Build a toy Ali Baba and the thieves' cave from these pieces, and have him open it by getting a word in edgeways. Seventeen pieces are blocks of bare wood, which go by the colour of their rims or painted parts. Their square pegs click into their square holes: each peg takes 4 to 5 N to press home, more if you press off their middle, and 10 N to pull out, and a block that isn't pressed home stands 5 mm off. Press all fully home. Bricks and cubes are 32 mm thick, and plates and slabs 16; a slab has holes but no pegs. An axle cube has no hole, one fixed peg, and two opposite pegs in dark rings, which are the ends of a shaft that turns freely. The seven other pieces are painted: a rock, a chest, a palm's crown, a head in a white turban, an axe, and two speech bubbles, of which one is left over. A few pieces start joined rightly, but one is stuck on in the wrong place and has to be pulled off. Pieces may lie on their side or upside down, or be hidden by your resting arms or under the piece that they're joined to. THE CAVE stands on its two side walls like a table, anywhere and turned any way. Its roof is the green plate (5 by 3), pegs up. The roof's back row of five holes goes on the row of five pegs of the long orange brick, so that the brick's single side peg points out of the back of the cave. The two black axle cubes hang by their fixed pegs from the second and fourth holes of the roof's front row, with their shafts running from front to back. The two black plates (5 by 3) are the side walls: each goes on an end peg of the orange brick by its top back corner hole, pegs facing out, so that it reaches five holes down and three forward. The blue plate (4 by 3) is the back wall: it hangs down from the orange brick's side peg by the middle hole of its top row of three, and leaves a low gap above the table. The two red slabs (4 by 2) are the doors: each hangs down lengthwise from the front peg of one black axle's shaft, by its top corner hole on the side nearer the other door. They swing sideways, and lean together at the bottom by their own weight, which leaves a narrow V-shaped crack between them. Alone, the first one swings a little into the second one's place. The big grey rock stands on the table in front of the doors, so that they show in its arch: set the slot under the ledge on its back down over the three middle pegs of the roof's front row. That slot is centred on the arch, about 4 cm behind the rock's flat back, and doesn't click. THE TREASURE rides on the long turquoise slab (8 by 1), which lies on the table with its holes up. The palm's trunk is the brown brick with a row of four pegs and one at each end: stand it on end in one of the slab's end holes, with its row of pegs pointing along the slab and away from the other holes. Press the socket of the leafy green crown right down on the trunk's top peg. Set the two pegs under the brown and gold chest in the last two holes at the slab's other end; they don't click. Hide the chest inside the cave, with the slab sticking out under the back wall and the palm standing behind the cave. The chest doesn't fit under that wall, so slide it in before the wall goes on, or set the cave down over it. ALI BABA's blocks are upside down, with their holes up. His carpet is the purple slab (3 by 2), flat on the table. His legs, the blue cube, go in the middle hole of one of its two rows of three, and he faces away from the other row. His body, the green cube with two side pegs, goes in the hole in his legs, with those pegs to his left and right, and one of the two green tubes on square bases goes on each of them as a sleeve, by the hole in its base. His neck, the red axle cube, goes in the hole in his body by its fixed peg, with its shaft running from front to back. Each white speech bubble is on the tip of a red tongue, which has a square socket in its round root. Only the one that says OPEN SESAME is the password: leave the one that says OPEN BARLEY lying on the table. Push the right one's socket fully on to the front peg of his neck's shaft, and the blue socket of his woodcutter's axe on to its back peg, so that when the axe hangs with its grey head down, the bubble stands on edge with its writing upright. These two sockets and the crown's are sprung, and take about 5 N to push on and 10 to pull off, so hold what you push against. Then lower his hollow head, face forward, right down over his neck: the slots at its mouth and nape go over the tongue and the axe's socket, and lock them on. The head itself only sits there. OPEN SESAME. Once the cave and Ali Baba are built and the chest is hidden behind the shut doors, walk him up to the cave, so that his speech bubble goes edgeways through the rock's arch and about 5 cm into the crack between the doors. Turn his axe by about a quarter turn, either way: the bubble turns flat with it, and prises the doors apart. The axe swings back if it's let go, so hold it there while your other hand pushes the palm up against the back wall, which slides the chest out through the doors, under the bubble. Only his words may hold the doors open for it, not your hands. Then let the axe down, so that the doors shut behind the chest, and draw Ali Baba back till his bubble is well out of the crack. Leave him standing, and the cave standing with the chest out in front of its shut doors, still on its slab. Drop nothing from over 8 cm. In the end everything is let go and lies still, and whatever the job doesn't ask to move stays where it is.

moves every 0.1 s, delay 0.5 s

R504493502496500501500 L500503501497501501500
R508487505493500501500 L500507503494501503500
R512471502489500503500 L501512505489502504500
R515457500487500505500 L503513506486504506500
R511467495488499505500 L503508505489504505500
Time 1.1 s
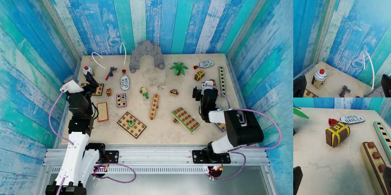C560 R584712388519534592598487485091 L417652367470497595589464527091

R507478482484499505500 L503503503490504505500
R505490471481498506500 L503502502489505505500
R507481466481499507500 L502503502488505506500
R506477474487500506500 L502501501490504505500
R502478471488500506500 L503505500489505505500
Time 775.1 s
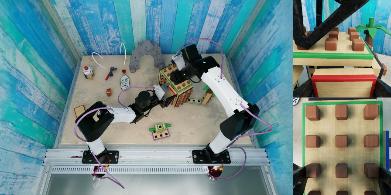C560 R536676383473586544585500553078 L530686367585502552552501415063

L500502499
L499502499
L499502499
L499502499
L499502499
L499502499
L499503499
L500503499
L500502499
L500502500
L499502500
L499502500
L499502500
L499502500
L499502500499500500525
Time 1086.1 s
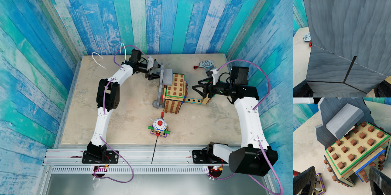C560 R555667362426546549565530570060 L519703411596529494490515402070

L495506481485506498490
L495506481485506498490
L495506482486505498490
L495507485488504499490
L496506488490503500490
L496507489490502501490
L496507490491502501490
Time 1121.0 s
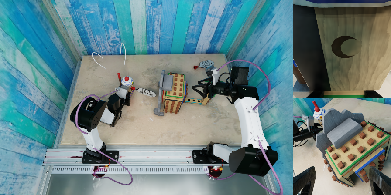C560 R555667362426546549565530570060 L465719389533525591594501466031

L485491508506488497490
L486492507506490497490
L487492507505490498490
L487493507505490498490
L487494507505490498490
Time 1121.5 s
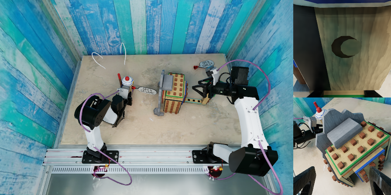C560 R555667362426546549565530570060 L465721391524525594597501475031

L487494507505490498490
L487494507505490498490
L487494507505490498490
L487493507505490498490
L488493506504491498490
L490492504504493498490
L492492503504494498490
L493493503503495498490
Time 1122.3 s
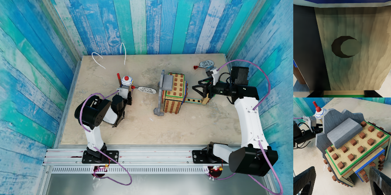C560 R555667362426546549565530570060 L464720391523524594597501476031

L493494503503495499490
L493495503503495499490
L493494503503495499490
L493495503503495499490
L493495503503495499490
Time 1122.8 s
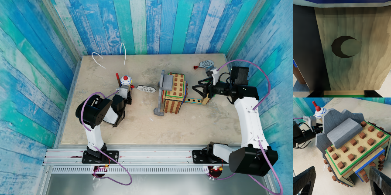C560 R555667362426546549565530570060 L463720392520522595598501479031

L493495503503495499490
L492495503502495499490
L492496502502495499490
L493496502502495499490
L493496503502495499490
L493496503502495499490
L492496502502495499490
L492496502502495499490
L492496502502495499490
L492496502502495499490
L492496502502495499490
L493496502502495500490
L495497502502496500490
L497498501
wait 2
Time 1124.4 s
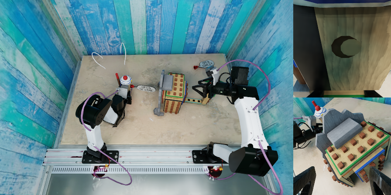C560 R555667362426546549565530570060 L462720392519521596598500481031

hold
hold
hold
hold
hold
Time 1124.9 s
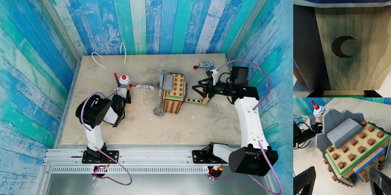C560 R555667362426546549565530570060 L461719393515520597599501484031

hold
hold
L503501500
L506501499
L506501499
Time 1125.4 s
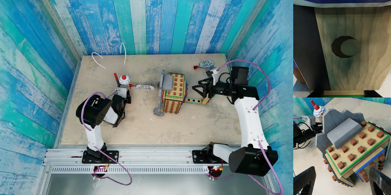C560 R555667362426546549565530570060 L461719393515520597599501484031

L507500499
L506500500
L506500500
L506501500
L506502500
L505502500
L506501499
L506501499
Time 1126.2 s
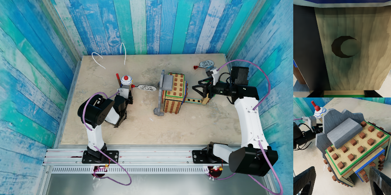C560 R555667362426546549565530570060 L464719392516520597599501484031

L506500500
L506501500
L505501500
L505502499
L505502499
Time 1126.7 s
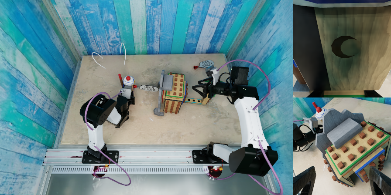C560 R555667362426546549565530570060 L467720392516520597599501483031

L506503499
L505503499
L506503499
L506502499
L505502499498499500490
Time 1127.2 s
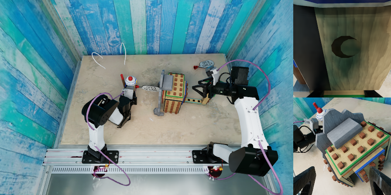C560 R555667362426546549565530570060 L471720391516519597599501483031

L505504499
L505506499
L505507499497499501490
L506508498497499501490
L505510498496499502490
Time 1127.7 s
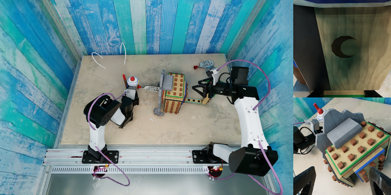C560 R555667362426546549565530570060 L474719391516518597599501483031

L504510498496499502490
L505509498496499502490
L505511498496499503490
L505512498496499503490
L505512498495499503490
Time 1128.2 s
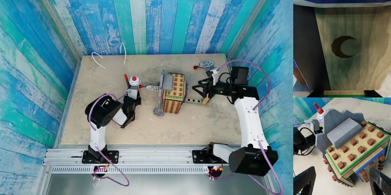C560 R555667362426546549565530570060 L478718391517516597599499483031

L505512498495499503490
L504511498495499503490
L505512498495499503490
L505513498495499503490
L505513498495499504490
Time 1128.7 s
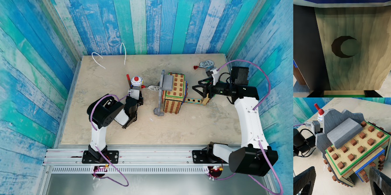C560 R555667362426546549565530570060 L481718390517515597599498483031

L505513498495499504490
L505513497495499504490
L504513498495499504490
L504513498495499504490
L504513498495499504490
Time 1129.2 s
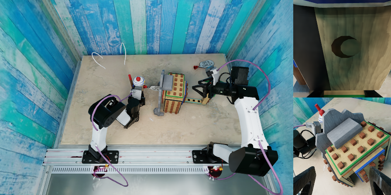C560 R555667362426546549565530570060 L484718390517515597599498483031

L502513498495499504490
L500513498495499504490
L498513499495499504490
L497513499495499504490
L497513499495499504490
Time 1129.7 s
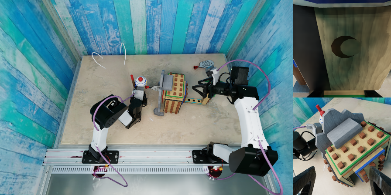C560 R555667362426546549565530570060 L487718389517515597599498483031

L497513499495499504490
L497513499495499504490
L497513499495499504490
L498512499495500504490
L498510499496500503490
L499506500498500502490
L499503500
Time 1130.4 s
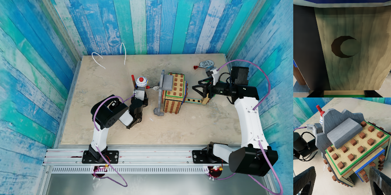C560 R555667362426546549565530570060 L488718389517515597599498483031

L500502500
hold
hold
L499503500
L499504500
